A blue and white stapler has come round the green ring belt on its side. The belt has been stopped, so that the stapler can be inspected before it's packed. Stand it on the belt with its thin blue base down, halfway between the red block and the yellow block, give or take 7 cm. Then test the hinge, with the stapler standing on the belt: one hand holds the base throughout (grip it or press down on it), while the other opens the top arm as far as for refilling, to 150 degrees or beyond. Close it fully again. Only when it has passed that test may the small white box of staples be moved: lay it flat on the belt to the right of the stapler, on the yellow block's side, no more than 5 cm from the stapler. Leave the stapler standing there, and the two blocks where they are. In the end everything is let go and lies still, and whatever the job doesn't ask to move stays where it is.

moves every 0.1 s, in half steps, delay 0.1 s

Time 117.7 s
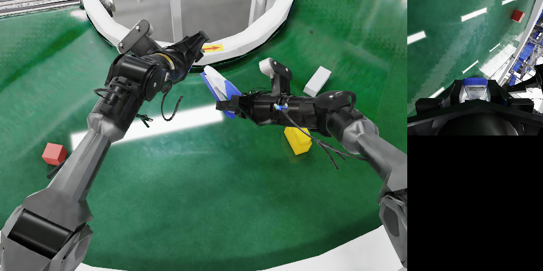C562 R513675364423552537438425476035 L494659382531570565426561470052

R479516486527462482490 L453554458487544533500
R477520484528460480490 L459552457488546531500
R477520484527458482490 L465552453488546527500
R477520484527458482490 L472552452488548525500
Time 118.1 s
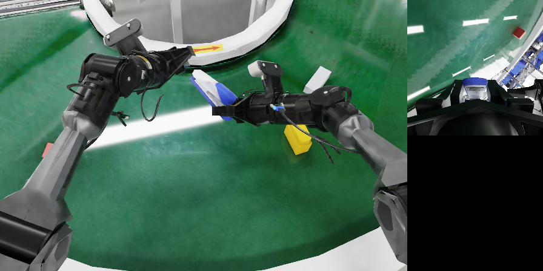C562 R511677363421554530439436454035 L486660377533575557413547488052

R479522482527458484490 L478554450488548523500
R481522483527458484490 L482554450488550521500
R481522483527458484490 L488556449489550517500
R483522483527458486490 L492556447491552515500
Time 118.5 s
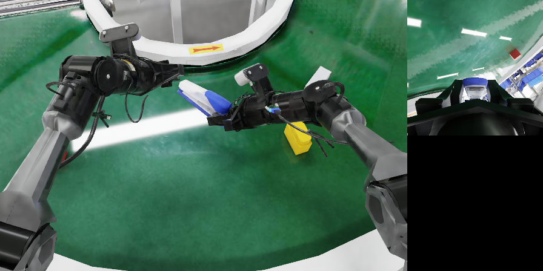C562 R509680362420557522445448435035 L481661373536578551407537508052

R485524481527458486490 L498556448491552513500
R485524481527460486490 L504554446491552511500
R487524481527460488490 L508554446491552509500
R487524483527458488490 L512554447491552507500
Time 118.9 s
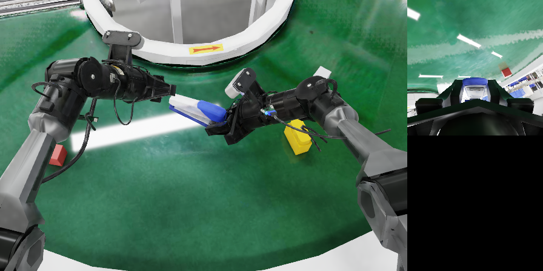C562 R507684359422561511461466415035 L479663368541580544411526537052

R489526481525458488490 L516554447494554506500
R491526481525458488490 L520554445494554506500
R494528479523458490490 L524554446494554504500
R495528482523458490490 L528554446494554502500
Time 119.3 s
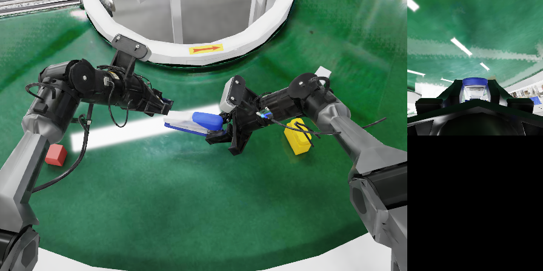C562 R506688357424565503481482404035 L479665364546580538422516561052

R495528482523458492490 L530552446494554500500
R497528482523458492490 L534554446494552498500
R497524482517466493490 L538556447494552496500
R497518484512472495490 L540558447494554494500
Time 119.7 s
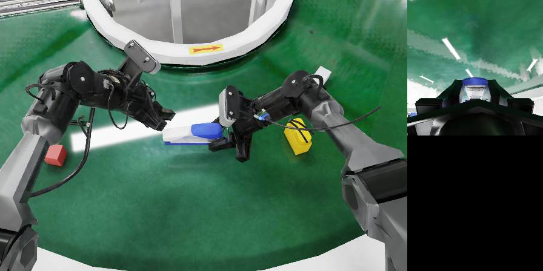C562 R506692355428569494504496400035 L482666361552579533440506580052

R497512488504484496490 L544560445494554494500
R495506492500492500490 L546564447492552493500
R494504494 L540560451486540493500
R494502494 L540558451485534491500
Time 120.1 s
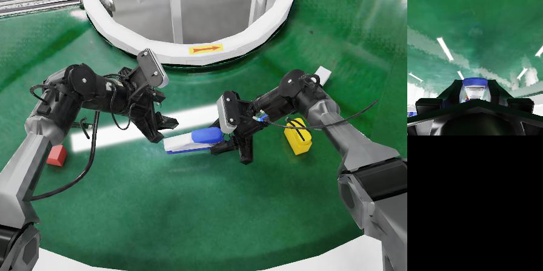C562 R507693354430571491513500401035 L485669359557577528461496592052

R494502494 L540552453483530491500
R494502494 L540550451483530489500
R494502494 L542552451483530489500
R494502494 L538548451481526489500
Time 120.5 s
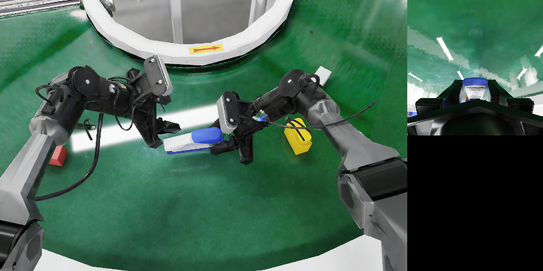C562 R507694354430571491513500401035 L487671358560576526471491595052

R494502494 L540548449479526490500
R496502494 L540550449479526490500
R498500496 L538548451477522490500
L534542452477518488500
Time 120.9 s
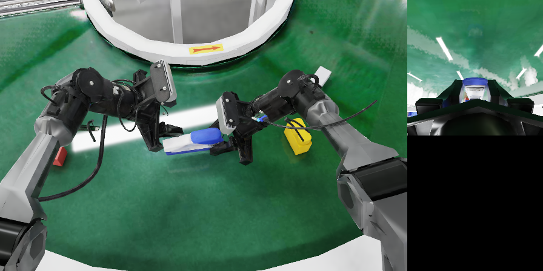C562 R506694354430571490514500401035 L489673357561576523479487597052

R498500496 L530536454475514488500
R498500496 L527536456475512488500
L525536456473512488500
R498502496 L525536456473512490500
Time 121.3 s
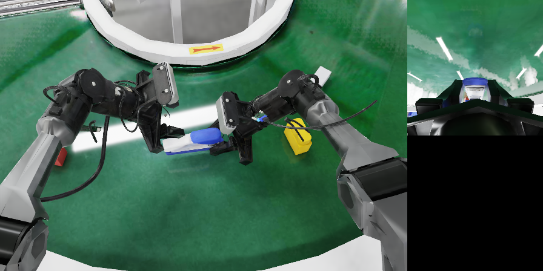C562 R506694354430571490514500401035 L489673357562575523481486597052

R500502496 L525536456473512490500
R500502496 L525536456473512490500
L525536456473512490500
L525536456473512490500
L525534458475512488500
L525534458475512488500
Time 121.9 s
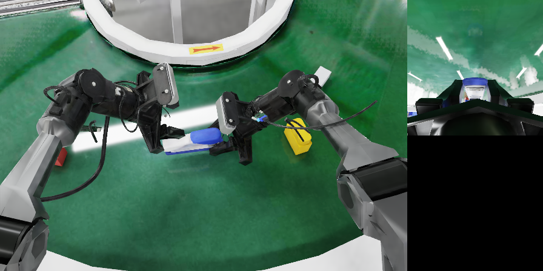C562 R506694354430570490513500401035 L489673357562575522481487597052

L525534458475512490500
L525534458475510490500
L525534458473510490500
L525534458473510490500
L525534458475512490500
L525534458475512490500
L525534458475512490500
L525534458475510490500
L525534458475510490500
L521528461477510490500
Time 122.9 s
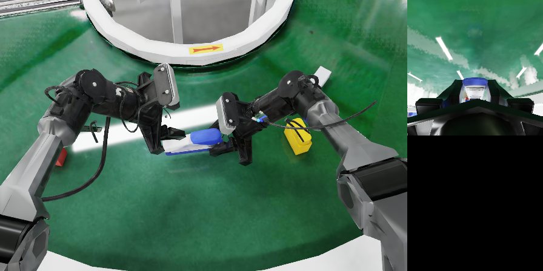C562 R506694353430570490513499401035 L490674356562575521482488598052

L519526463479510490500
L519524463479508490500
L517524465479508490500
L517524465479508492500
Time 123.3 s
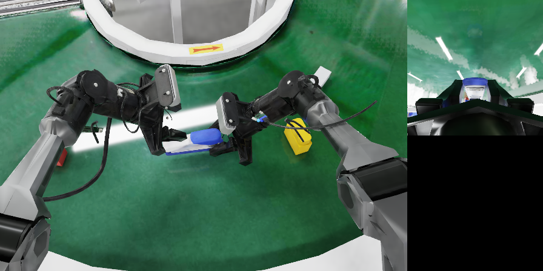C562 R506694353430570490513499401035 L490674356563575520482489598052

L517524465479508492500
L517524465479508492500
L517522465481508492500
L517522465481508492500
L517522465481508492500
L517522465481508492500
L517522465481508492500
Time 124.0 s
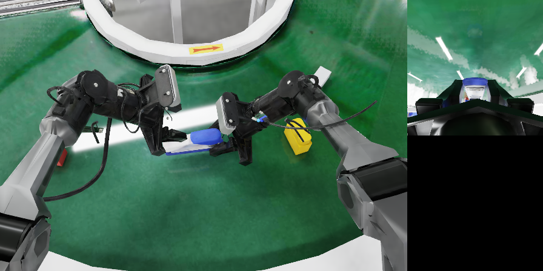C562 R506694353430570490513499401035 L491675356563575519482490598052

L514520469483508493500
L510516477488506495500
L505508486492504497500
L503502492
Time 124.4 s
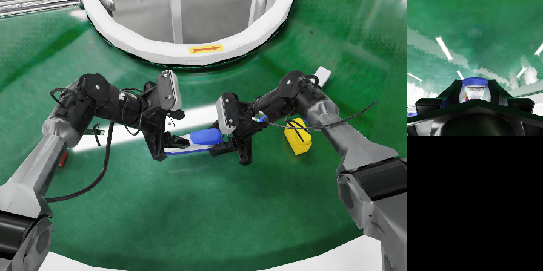C562 R506694353430570490513499401035 L492677353566574513484497599052

L502502494
L502500496
L502498496
L502498496
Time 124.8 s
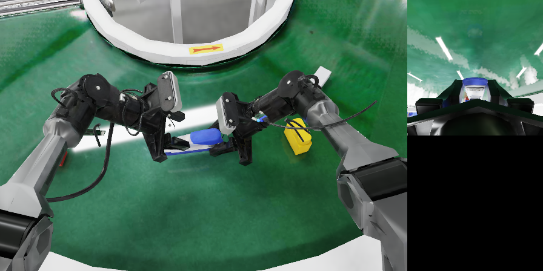C562 R506694353430570490513499401035 L492678352566575512485498599052

L502496496
L502496496
L502496496
L502496496
L502496496
L502496498
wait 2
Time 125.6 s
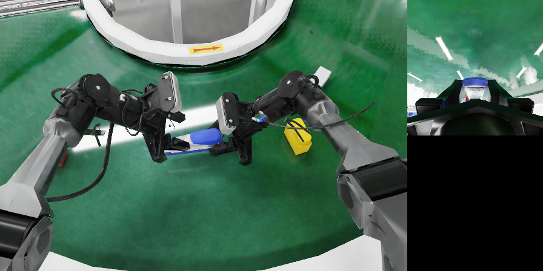C562 R506694353430570490513499401035 L492677352566575511485499599052

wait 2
R500504500
R500510500
R500520500
R500526500
R500526502
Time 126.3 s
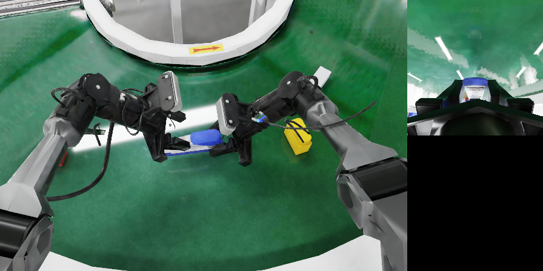C562 R506695353429570489513498401035 L492677352566574511485499599052

R500524506
R499522508
R499524510
R501522512506504498490
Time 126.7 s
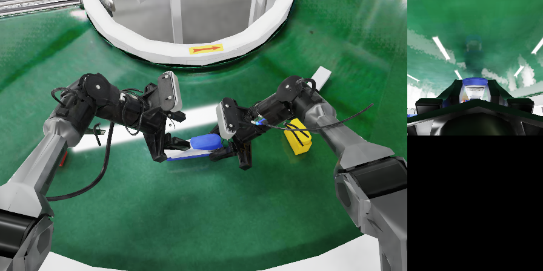C562 R506698352429569487515497401035 L492677352566574511485499599052

R501522514506504498490
R501522516506504496490
R501518518508506497490
R500514520508506497490
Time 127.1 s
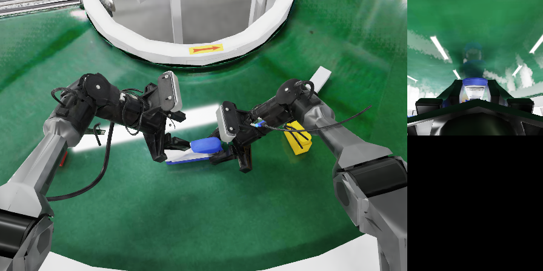C562 R506700351429569486516496401035 L492677352566574511485499599052

R500512520508506497490
R500510522510506497490
R502510522510506497490
R502510522510506497490
R502510524508508497490
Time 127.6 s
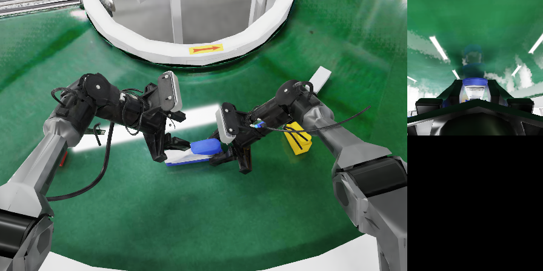C562 R506700350429569485516495401035 L492677352566574511485499599052

R502510524508508497490
R502510522508508497490
R502510524508508497490
R502510524508508497490
R502510524508508497490
R502510524508508497490
R502510524508508497490
R500508520508506499490
R501504516506504498490
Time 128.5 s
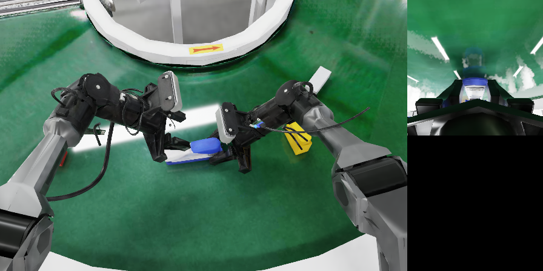C562 R506701352429570487515497401035 L492677352566574511486499599052

R501504510
R501504508
R501504508
R501504508
R501504508
R501504508
R502504506
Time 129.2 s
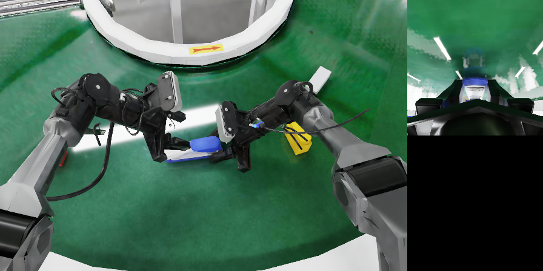C562 R506701353429570489514498401035 L492677352566574511486499599052

R502504504
hold
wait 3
R502502500500500500514
R502502500500500500506
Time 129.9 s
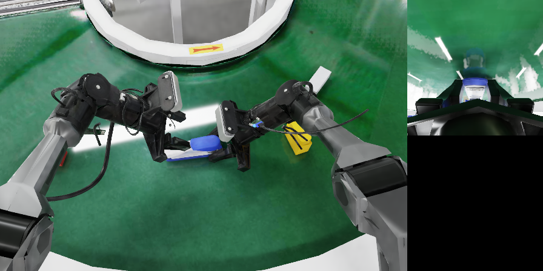C562 R506701353429570490513499401035 L492677352566574511486499599052

hold
hold
hold
hold
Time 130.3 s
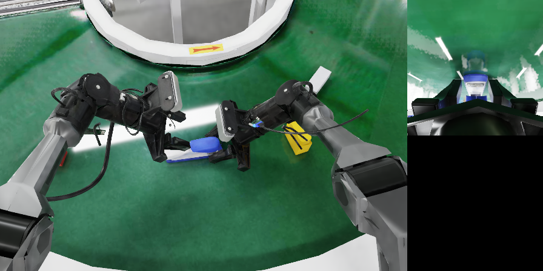C562 R506701353429570490513499401041 L492677352566574511486499599052

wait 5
R500502498500500500460
R500502498500500500460
R500502500500500500466
R502502500500500500467
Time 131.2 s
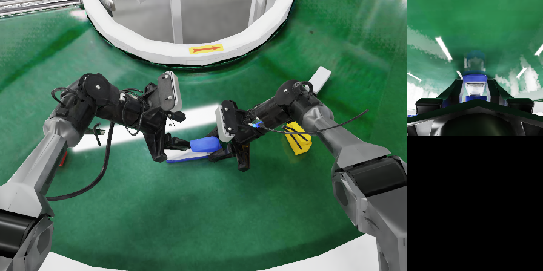C562 R506701353429570490513499401035 L492677352566574511486499599052

R500502498500500500467
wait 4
L502508500
L504514500
L510532501
L514546499500498500500
L520558498
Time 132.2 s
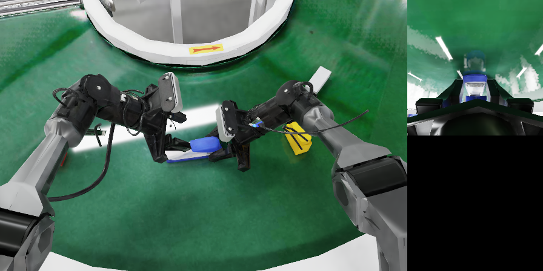C562 R506701353429570490513499401035 L493679352567574510486499599052

L522564498
L522560500
L522554500502498500500
L516538501
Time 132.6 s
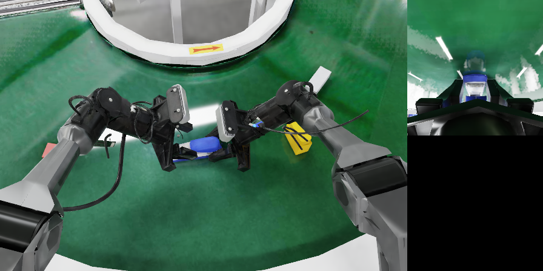C562 R506701353429570490513499401035 L496688351567574510485500599052

L516530501
L518526501
L516524499
L516522499
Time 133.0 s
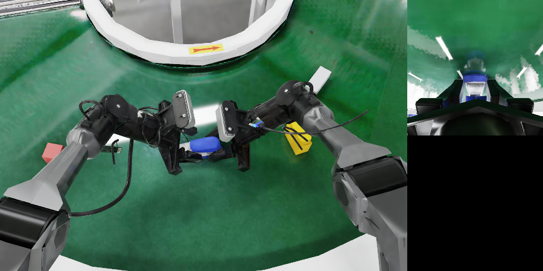C562 R506701353429570490513499401035 L499693352567574511484500599052

L516516501
L516514501
L516512503
L514510503
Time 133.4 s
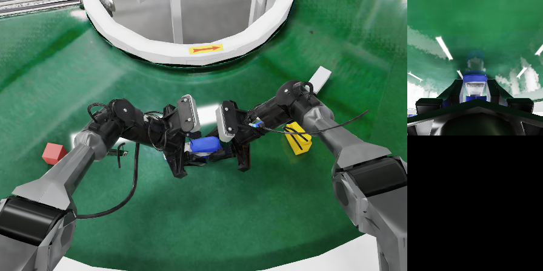C562 R506701353429570490513499401035 L500696352567574511484500599052

L514508505
L510504505
L508500505
L504496502
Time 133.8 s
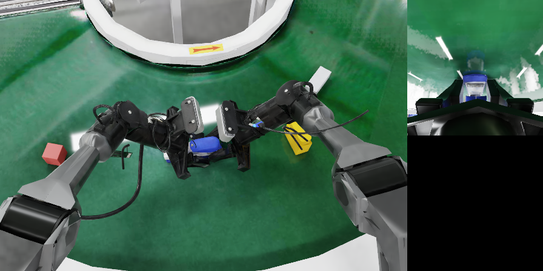C562 R506701353429570490513499401035 L502698352567574511484501599052

L504496502
L504496502
L504494502
L504494502
L504496502
L502496500
L502496500
L502496500
L502496500
L502496500
L502496500
L502496500
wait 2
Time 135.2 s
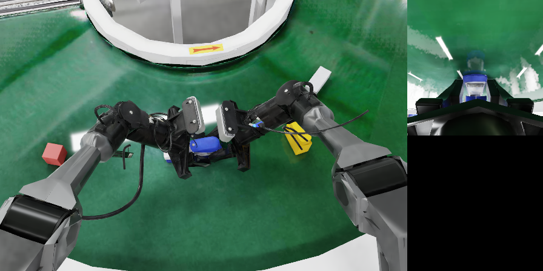C562 R506701353429570490513499401035 L503698352567574511484500599052

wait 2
L500498500500500502492
L500498500500500502492
L500498500500500500485
L498496500500500500485
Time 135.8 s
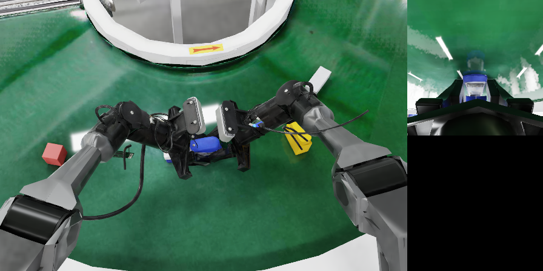C562 R506701353429570490513499401035 L503698352566574511484499599045

L498496500500500500485
L500496500500500500485
L500496496498500500485
L500498498498500500486
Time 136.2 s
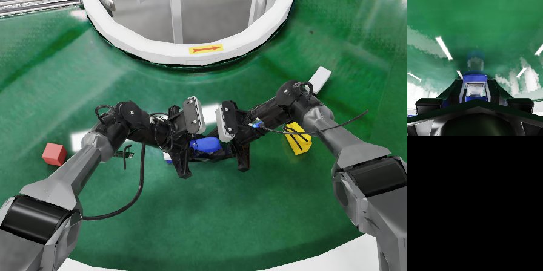C562 R506701353429570490513499401035 L503698352566574512484498599029

L500498498498500500492
L500498498498500500492
L500498498498500500492
L500498498
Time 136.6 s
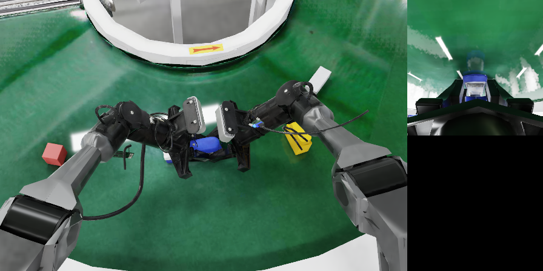C562 R506701353429570490513499401035 L503698352566574512484498599029

L500498498
L500498498
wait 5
L498490498
L498484498
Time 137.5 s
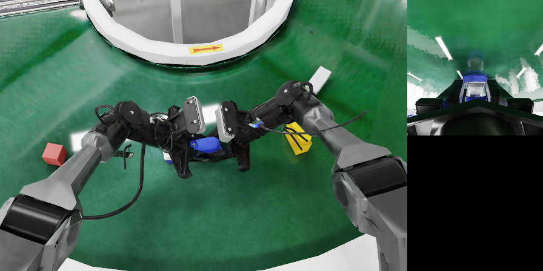C562 R506701353429570490513499401035 L503698352566574512484499599029

L492468497
L488452495
R504500504 L482440495
R506500506 L478428496
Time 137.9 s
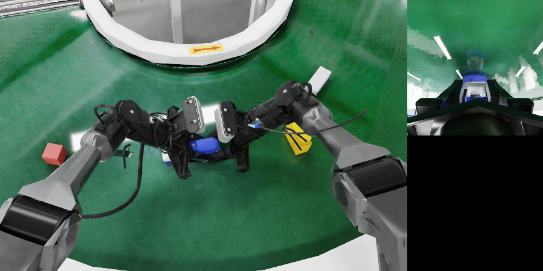C562 R505701352429569489514498401035 L502697351565576510483501599029

R507502511 L478430498506502496490
R511506513504504496490 L478438500506502496490
R515506515504504496490 L484454503506502496514
R517506517504504496490 L486466505506502498513
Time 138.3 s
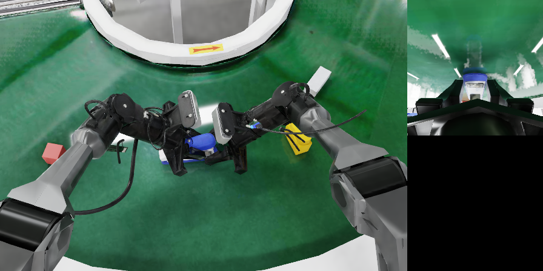C562 R504700351428568487515498401035 L500690350565575510484501599031

R515502515502506496490 L490476505506500498508
R515502515502506496490 L491496507
R515502515502506498490 L491506507
R513502515500506498490 L491508507
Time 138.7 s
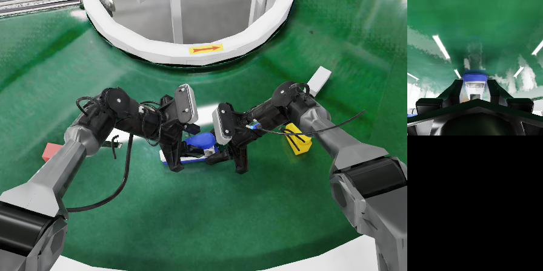C562 R504701351429569488516499401035 L500685350566574510485500599041

R513502513500506498490 L497508508
R513502513500506498490 L501508508
R513502513500506498490 L509508511
R513502513500506498490 L511508513
R513502513500506498490 L515508513
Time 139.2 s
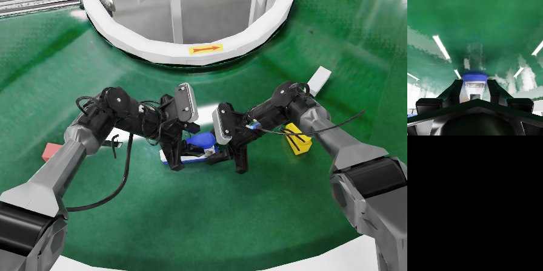C562 R504701352429569488516499401035 L500685351566574511484500599041

R513502513500506498490 L517514509
R513502513500506498490 L517516507
R511502513500506498490 L515516507
R511502511 L511516509
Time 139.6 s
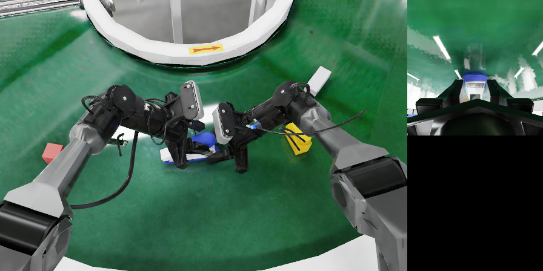C562 R505701352429570489515499401035 L503684351566574511484500599041

R506502506 L505514508
R504502504 L501514508
R502500502 L499514508
L499514508
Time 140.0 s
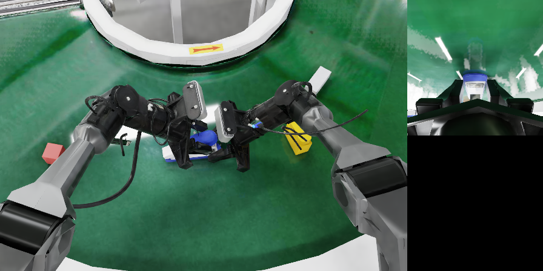C562 R506701353430570490514499401035 L504684351566574511484500599041

L499514508
L499514508
L499514508
L499512508
L500508506
L500504506
L502500506
